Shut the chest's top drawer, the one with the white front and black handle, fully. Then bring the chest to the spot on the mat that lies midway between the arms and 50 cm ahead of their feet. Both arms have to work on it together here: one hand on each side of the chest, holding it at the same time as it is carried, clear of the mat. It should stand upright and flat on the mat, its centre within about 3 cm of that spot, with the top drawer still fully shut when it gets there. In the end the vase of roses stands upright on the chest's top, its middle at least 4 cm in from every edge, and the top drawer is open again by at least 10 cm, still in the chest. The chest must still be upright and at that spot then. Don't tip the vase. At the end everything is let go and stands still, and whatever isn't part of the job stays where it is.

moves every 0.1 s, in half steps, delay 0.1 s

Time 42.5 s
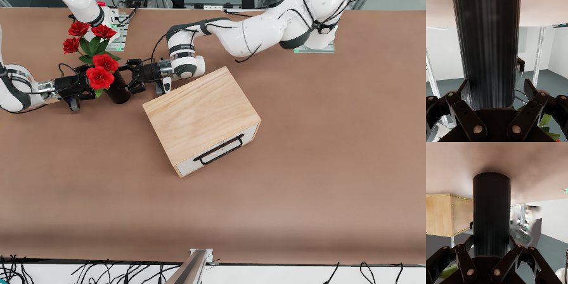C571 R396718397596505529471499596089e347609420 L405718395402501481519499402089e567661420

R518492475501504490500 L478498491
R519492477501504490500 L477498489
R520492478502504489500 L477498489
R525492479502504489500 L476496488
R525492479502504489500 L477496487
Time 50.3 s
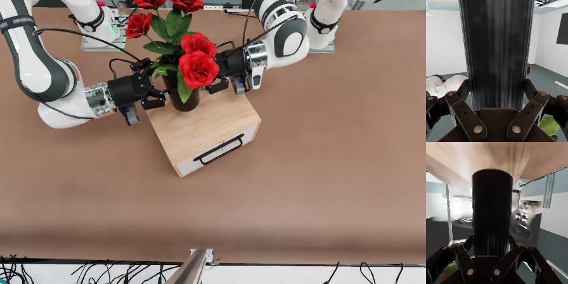C571 R481651354594499535465502594090e376599429 L485652355404501472528498404089e638605421

R580502485504494501500 L520484470505498513500
R569500491504494501500 L510480474505500513500
R563506494504494501500 L505488477503500514500
R559508495504494501500 L499490480503500514500
R555510497503494500500 L496492480503500514500
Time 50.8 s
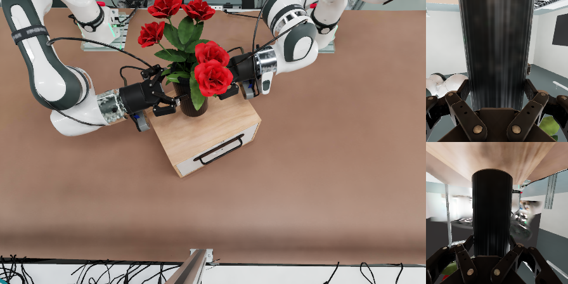C571 R487654351593499536464502593090e378604424 L492655352404501471529498404089e642605421

R554506498 L494488483502500513500
R551504498 L491486483502500513500
R550502500 L490484485502500513500
R548502501 L490486485500502511500
R548504501 L490486485500502511500
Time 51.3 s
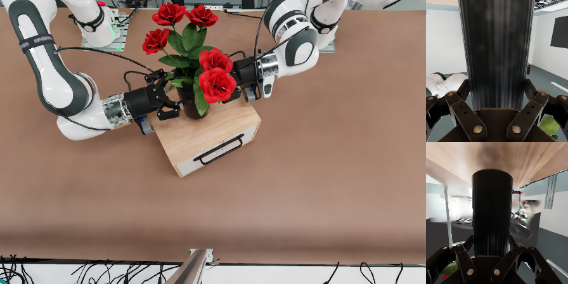C571 R489657350593498536464501593090e379606422 L493659351404502471529499404089e643606421

R548504501 L490488485500502511500
R547500503 L485484486502500513500
R545496504 L484480488502500513500
R543492504 L481476488500500511500
R543488504 L481472488499500513500
